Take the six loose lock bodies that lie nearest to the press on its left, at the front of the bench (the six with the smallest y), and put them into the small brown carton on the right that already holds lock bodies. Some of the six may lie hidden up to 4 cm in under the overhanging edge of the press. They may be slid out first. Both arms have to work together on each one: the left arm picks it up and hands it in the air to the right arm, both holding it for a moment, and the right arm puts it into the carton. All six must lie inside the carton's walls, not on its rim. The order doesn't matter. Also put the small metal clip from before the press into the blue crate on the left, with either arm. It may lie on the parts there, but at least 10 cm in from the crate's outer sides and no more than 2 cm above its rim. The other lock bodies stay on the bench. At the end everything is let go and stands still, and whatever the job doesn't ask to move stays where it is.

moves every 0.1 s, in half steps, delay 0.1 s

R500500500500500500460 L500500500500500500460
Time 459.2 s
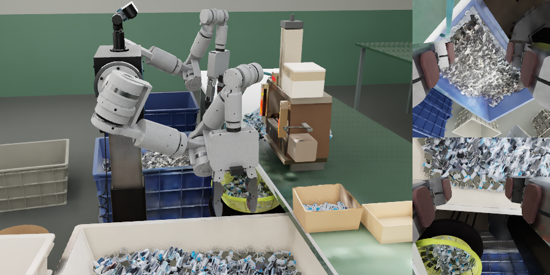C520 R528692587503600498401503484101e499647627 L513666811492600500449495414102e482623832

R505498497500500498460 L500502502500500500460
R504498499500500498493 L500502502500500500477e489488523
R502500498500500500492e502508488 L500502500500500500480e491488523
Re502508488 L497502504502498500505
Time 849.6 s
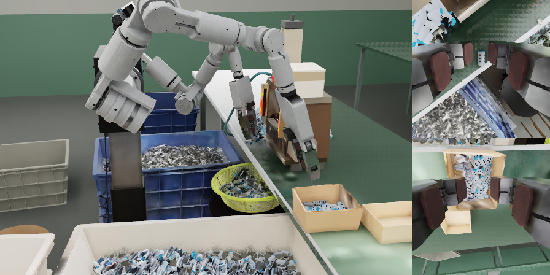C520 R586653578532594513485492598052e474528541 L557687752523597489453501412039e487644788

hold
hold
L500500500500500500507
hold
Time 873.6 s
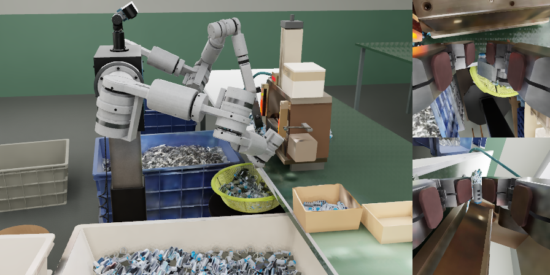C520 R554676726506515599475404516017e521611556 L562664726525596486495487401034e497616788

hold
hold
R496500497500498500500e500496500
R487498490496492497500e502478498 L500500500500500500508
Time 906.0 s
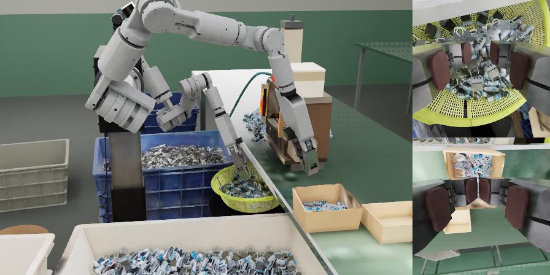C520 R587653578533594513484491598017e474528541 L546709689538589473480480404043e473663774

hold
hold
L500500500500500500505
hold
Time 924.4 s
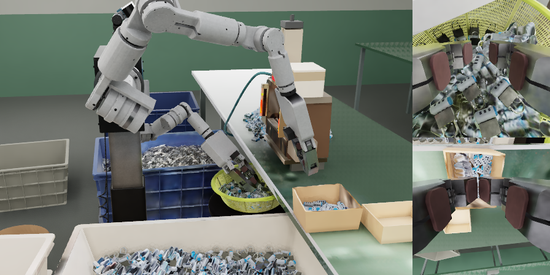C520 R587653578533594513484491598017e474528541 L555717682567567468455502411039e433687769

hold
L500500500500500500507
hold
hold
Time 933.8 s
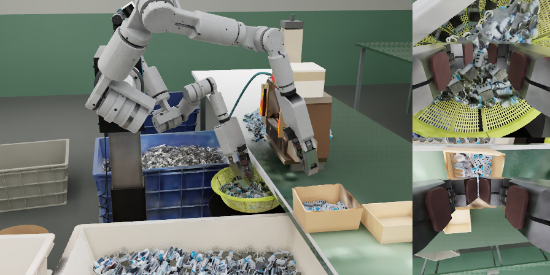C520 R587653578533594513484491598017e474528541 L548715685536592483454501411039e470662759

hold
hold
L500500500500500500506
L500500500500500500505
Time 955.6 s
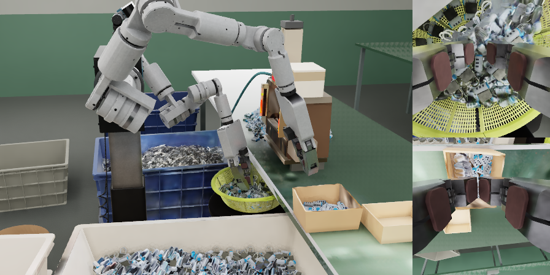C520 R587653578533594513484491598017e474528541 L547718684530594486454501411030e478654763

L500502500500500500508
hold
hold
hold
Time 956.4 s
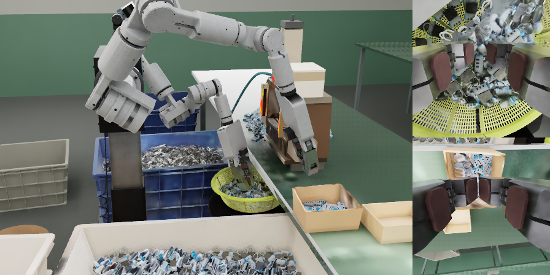C520 R587653578533594513484491598017e474528541 L547719684530594486454501411032e478654763

hold
L500502500500500500505
hold
hold
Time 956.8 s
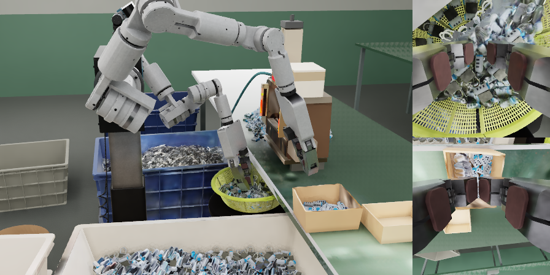C520 R587653578533594513484491598017e474528541 L547719684530594486454501411035e478654763

hold
hold
L500500500500500500507
hold
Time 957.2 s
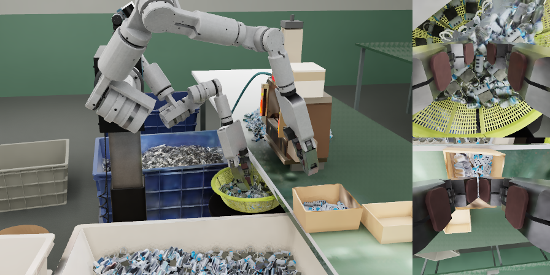C520 R587653578533594513484491598017e474528541 L547719684530594486454501411035e478654763

hold
hold
L500500500500500500505
L500500500500500500506
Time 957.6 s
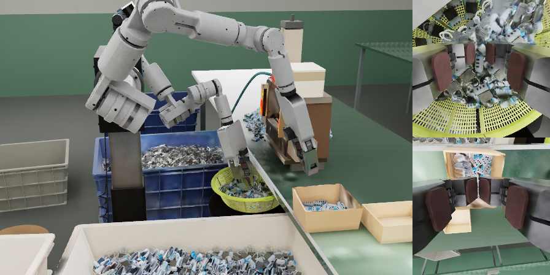C520 R587653578533594513484491598017e474528541 L547719684530594486454501411033e478654763

hold
hold
hold
L500500500500500500505
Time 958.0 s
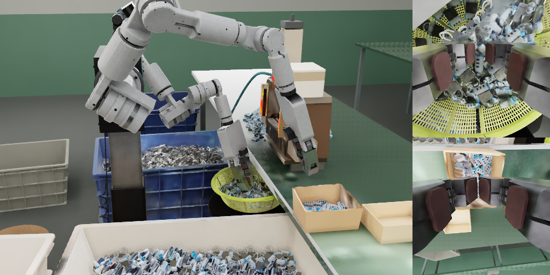C520 R587653578533594513484491598017e474528541 L547719684530594486454501411032e478654763

hold
hold
hold
L500500500500500500508
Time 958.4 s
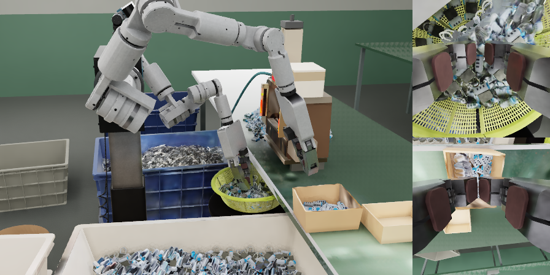C520 R587653578533594513484491598017e474528541 L547719684530594486454501411030e478654763

hold
hold
hold
L502500500500500500506
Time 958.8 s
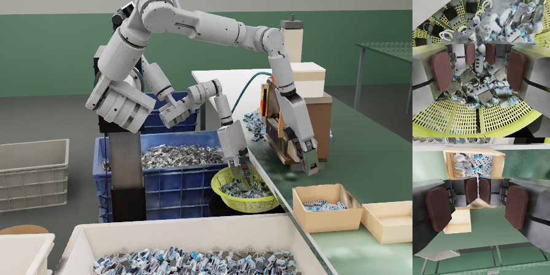C520 R587653578533594513484491598017e474528541 L547719684530594486454501411032e478654763

hold
hold
L500500500500500500508
hold
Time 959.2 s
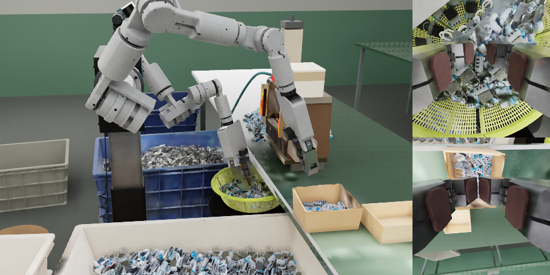C520 R587653578533594513484491598017e474528541 L547719684530594486454501411035e478654763

hold
hold
L500500500500500500505
hold
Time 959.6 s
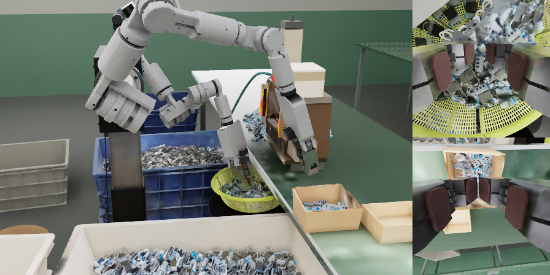C520 R587653578533594513484491598017e474528541 L547719684530594486454501411034e478654763

hold
hold
L500500500500500500507
hold
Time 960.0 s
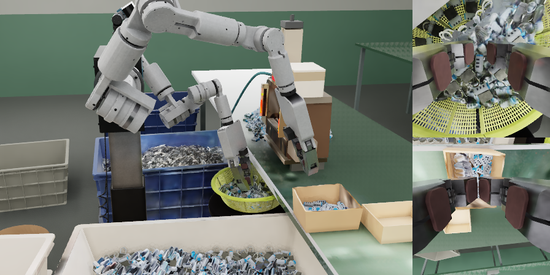C520 R587653578533594513484491598017e474528541 L547719684530594486454501411035e478654763

hold
hold
L500500500500500500507
hold
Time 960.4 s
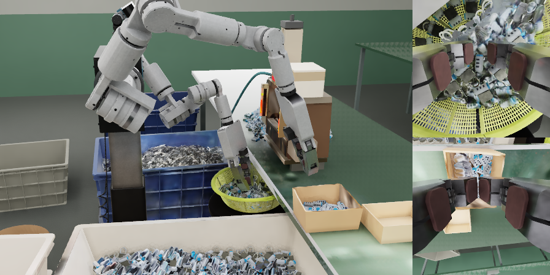C520 R587653578533594513484491598017e474528541 L547719684530594486454501411036e478654763

hold
hold
L500500500500500500505
hold
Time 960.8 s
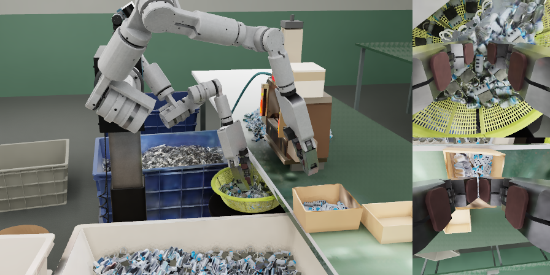C520 R587653578533594513484491598017e474528541 L547719684530594486454501411035e478654763

hold
L500500500500500500506
hold
hold
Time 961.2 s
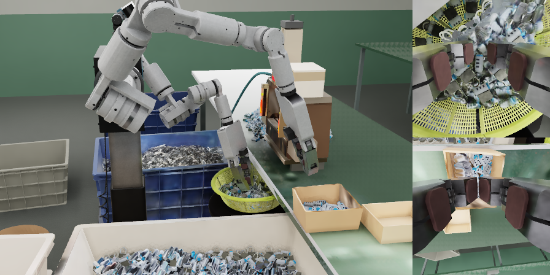C520 R587653578533594513484491598017e474528541 L547719684530594486454501411033e478654763

hold
L500500500500500500508
hold
hold
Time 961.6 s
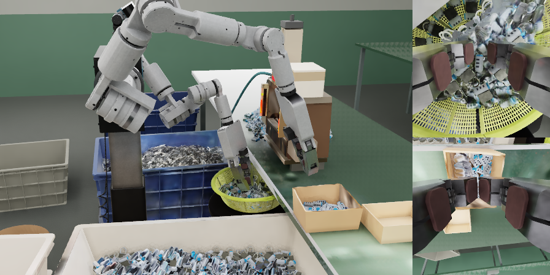C520 R587653578533594513484491598017e474528541 L547719684530594486454501411032e478654763

hold
L500500500500500500508
hold
hold
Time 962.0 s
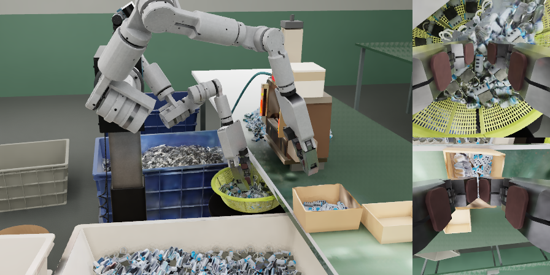C520 R587653578533594513484491598017e474528541 L547719684530594486454501411031e478654763

L500500500500500500505
hold
hold
hold
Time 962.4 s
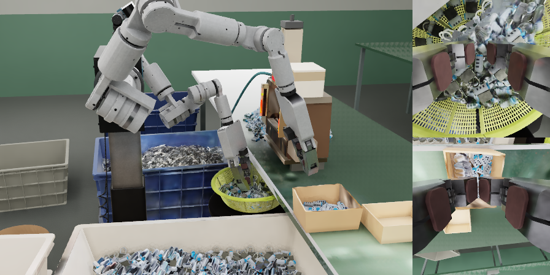C520 R587653578533594513484491598017e474528541 L547719684530594486454501411030e478654763

L500500500500500500508
L500502500
L500504500
hold
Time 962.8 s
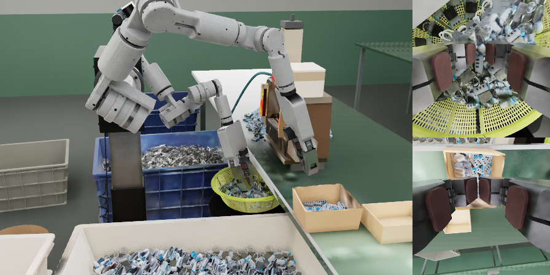C520 R587653578533594513484491598017e474528541 L547719684530594486454501411029e478654763

L500504502500500500506
L500504500
hold
L500502500500500500508
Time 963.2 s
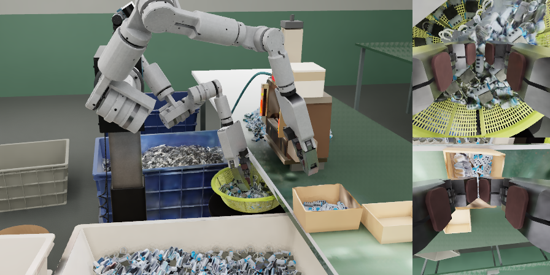C520 R587653578533594513484491598017e474528541 L547720684530594486454501411031e478655763

hold
hold
hold
L500500500500500500506
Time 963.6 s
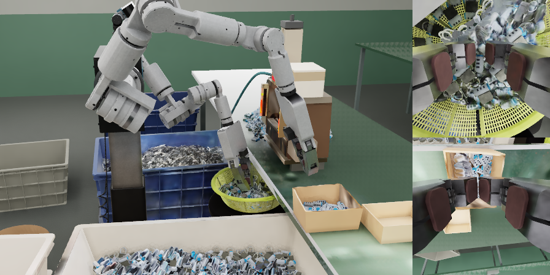C520 R587653578533594513484491598017e474528541 L547720684530594486454501411032e478655763

hold
hold
hold
L500500500500500500507
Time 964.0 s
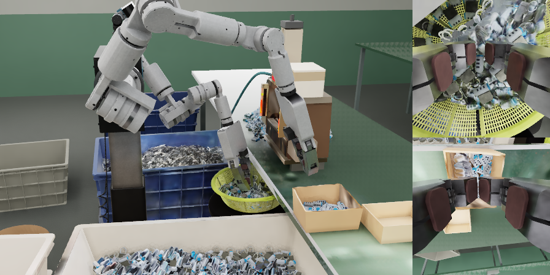C520 R587653578533594513484491598017e474528541 L547720684530594486454501411031e478655763

hold
hold
hold
L500500500500500500508
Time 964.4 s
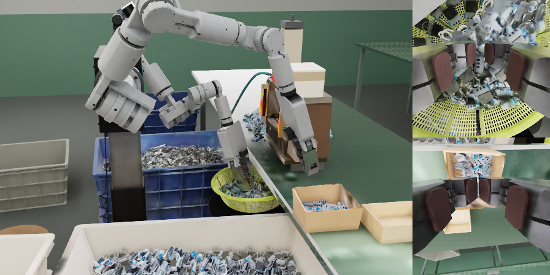C520 R587653578533594513484491598017e474528541 L547720684530594486454501411030e478655763

hold
hold
hold
L500500500500500500507
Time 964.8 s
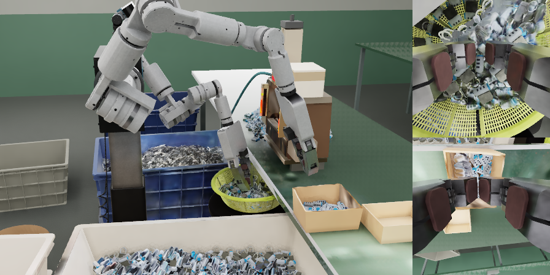C520 R587653578533594513484491598017e474528541 L547720684530594486454501411032e478655763

hold
hold
L500500500500500500508
hold
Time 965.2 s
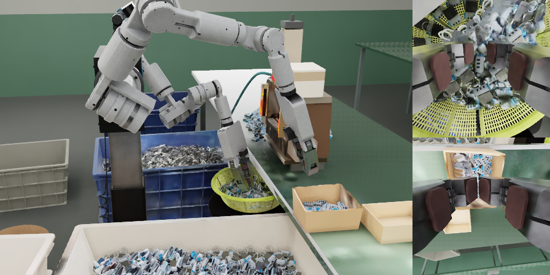C520 R587653578533594513484491598017e474528541 L547720684530594486454501411035e478655763

hold
hold
L500500500500500500505
hold
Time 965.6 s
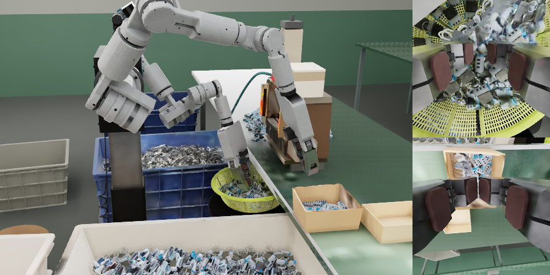C520 R587653578533594513484491598017e474528541 L547720684530594486454501411035e478655763

hold
L500500500500500500506
L500500500500500500505
hold
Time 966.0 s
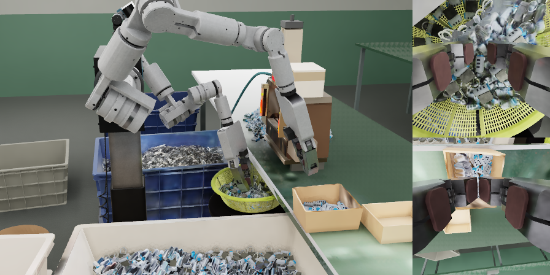C520 R587653578533594513484491598017e474528541 L547720684530594486454501411035e478655763

hold
L500500500500500500506
hold
hold
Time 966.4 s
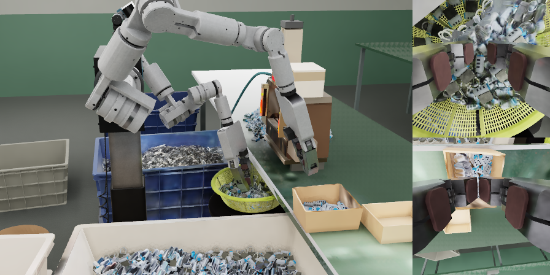C520 R587653578533594513484491598017e474528541 L547720684530594486454501411034e478655763

hold
L500500500500500500508
hold
hold
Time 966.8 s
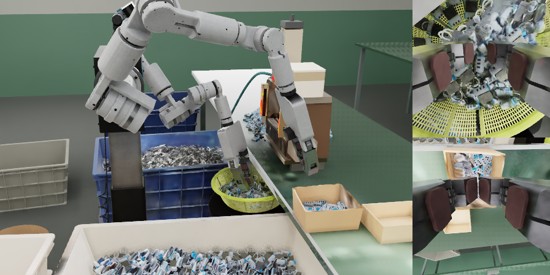C520 R587653578533594513484491598017e474528541 L547720684530594486454501411032e478655763

hold
L502500500500500500508
hold
hold
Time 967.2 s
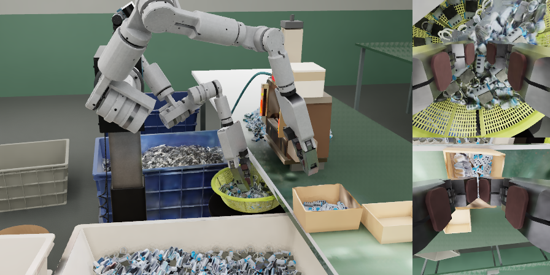C520 R587653578533594513484491598017e474528541 L547720684530594486454501411033e478655763

hold
hold
hold
hold
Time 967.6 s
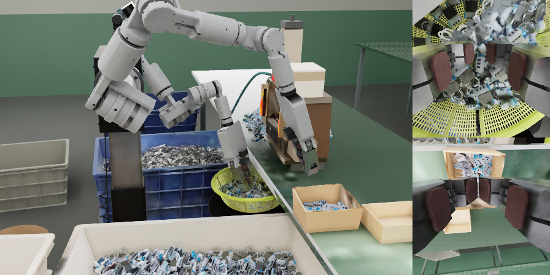C520 R587653578533594513484491598017e474528541 L547720684530594486454501411033e478655763

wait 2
L500500500500500500496
hold
L500502502500500500490
L500502502500500500492
hold
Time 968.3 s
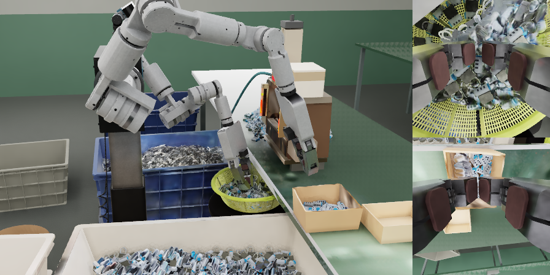C520 R587653578533594513484491598017e474528541 L547720685530594486454501411018e478655763

L500502500
hold
L500504500
L500504500
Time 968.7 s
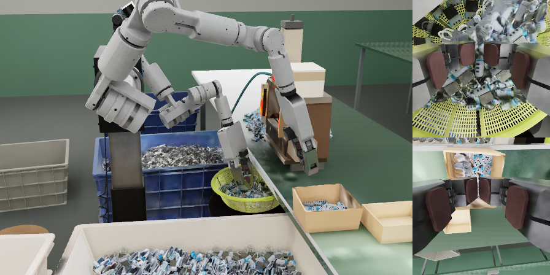C520 R587653578533594513484491598017e474528541 L547720684530594486454501411015e478655763

L500504500
L500504500
L500504500
hold
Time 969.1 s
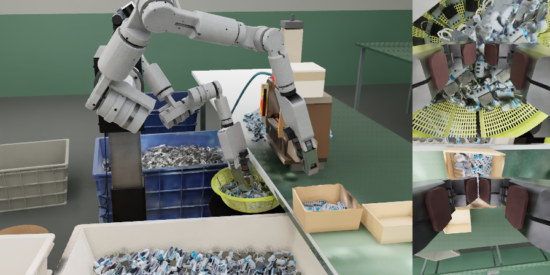C520 R587653578533594513484491598017e474528541 L548721684530594485454501411017e478655763

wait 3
L500496500
L500488500
L500480500
L500474500
L500472500
L500478498
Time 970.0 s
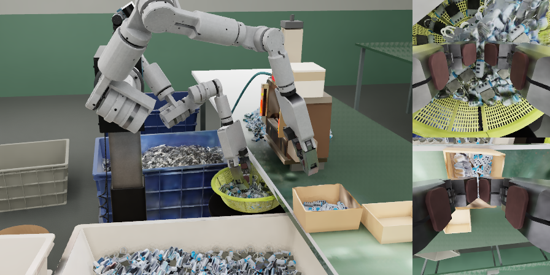C520 R587653578533594513484491598017e474528541 L547719686529595487454502411017e478654763

L500492498
hold
hold
hold
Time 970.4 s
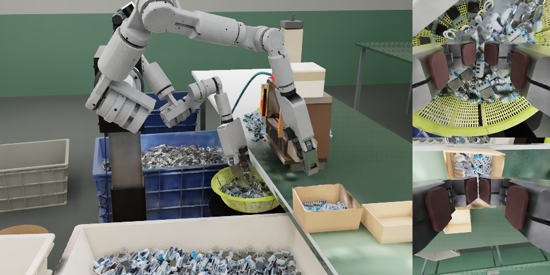C520 R587653578533594513484491598017e474528541 L547717686529595487454502411017e479653762

L502506498
L502514498
L505514497
L507514495498500498500
L509508491497500492500
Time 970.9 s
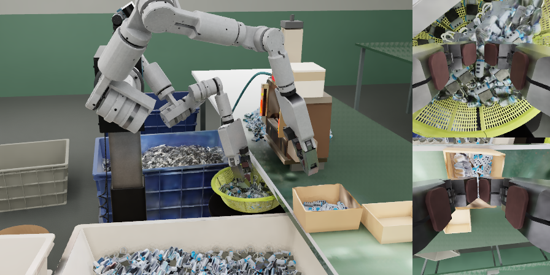C520 R587653578533594513484491598017e474528541 L548718684530594485454501411017e479654763

L509506491496500489500
L509504491494500489500
L509504493496500489500
L507504493496500489500
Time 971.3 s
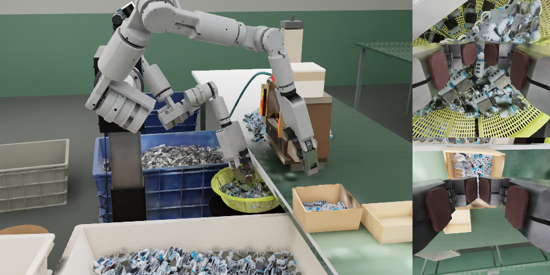C520 R587653578533594513484491598017e474528541 L550718682537591482454502411017e476658765

L507502491496500489500
L503506496e475526494
L500506498e476520484
L497506495
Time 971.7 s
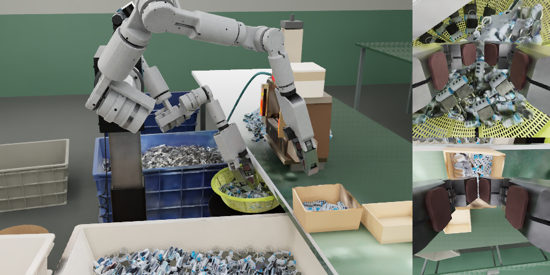C520 R587653578533594513484491598017e474528541 L552719681543588481454503411017e473662767

hold
L500502500500500500517
L500500500500500500517
L500500500500500500505e489508490
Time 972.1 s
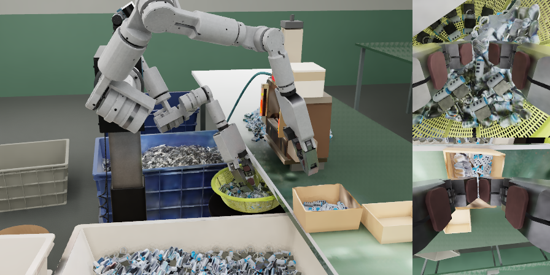C520 R587653578533594513484491598017e474528541 L552719681543588480454502411032e471663766

L500500500e487510490
hold
L500498500500500500506
L498494502501500504500
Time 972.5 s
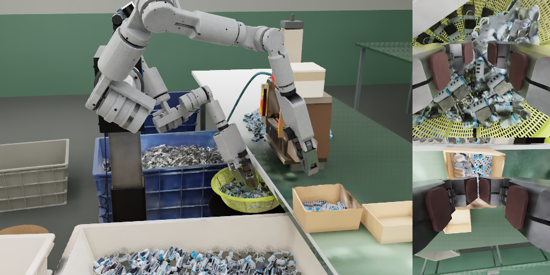C520 R587653578533594513484491598017e474528541 L552719681543588480454502411034e470664764

L495490503503500507500
L495490503503500507500
L495494503503500507500
L495494503503500507500
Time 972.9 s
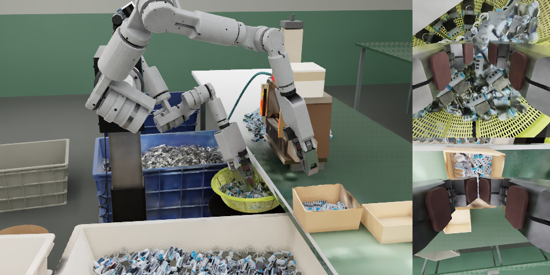C520 R587653578533594513484491598017e474528541 L550719681538591482454501411036e472661762

L496494501501500506500
L496496501501500504505
L496498501503500505500
L498498500e516484504
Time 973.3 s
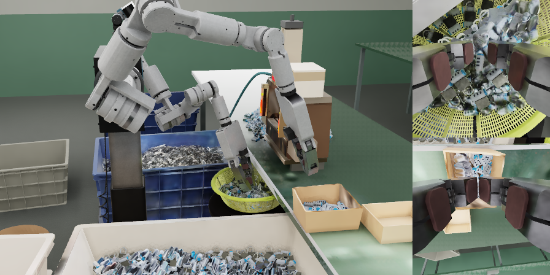C520 R587653578533594513484491598017e474528541 L549718682535592483454501411034e474659760

L500496502e513488508
L497496504502502502508
L495500503501500504500
L498498502501500504500
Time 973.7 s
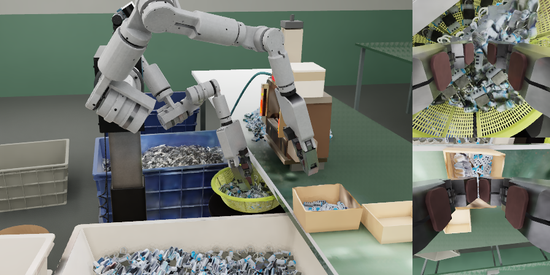C520 R587653578533594513484491598017e474528541 L548718682533593484454501411031e476656761

L496498501501500504505
L496498501501500504506
L496498499e512484500
L498498502504500503500
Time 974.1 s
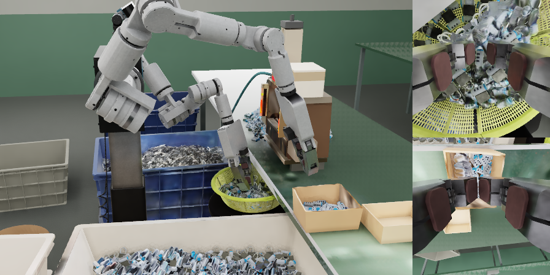C520 R587653578533594513484491598017e474528541 L547718682529594485454501411028e478654760

L497500504503500505509
hold
hold
hold
